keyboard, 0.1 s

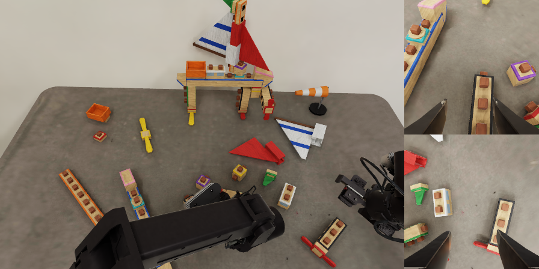R 334 537 259, -2 88 47, 79 30 -54, 44. L -4 625 284, -49 65 58, 74 -3 67, 45. Camera 716, 1 76 65, 100 -1 0

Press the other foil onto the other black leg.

R> z2 L> d8 f6 s5 i1 e1 j1
